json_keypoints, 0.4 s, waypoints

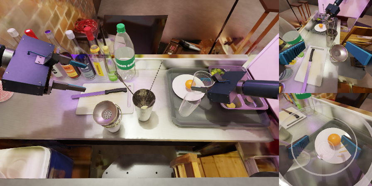R 518 -266 120, 55 57 -61, 69 -73 -6, 74. L 423 188 297, 14 -80 -59, -98 -19 2, 92. Base. Head 0 57. Camera 153 3 618, 54 1 -84, -1 -100 -1
{"right": {"points": [451.7, -335.0, 192.9, 486.0, -232.5, 122.9, 550.1, -300.4, 117.4]}, "left": {"points": [406.3, 283.7, 367.3, 368.4, 177.5, 298.0, 478.0, 198.8, 295.3]}, "base": [0.0, 0.0, 0.000], "head": [0.000, 1.000]}

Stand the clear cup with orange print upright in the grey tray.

{"right": {"points": [380.2, -381.2, 195.7, 447.8, -310.6, 121.3, 474.6, -356.5, 121.0]}, "left": {"points": [406.2, 283.9, 367.5, 368.3, 177.7, 298.2, 477.9, 199.1, 295.5]}}
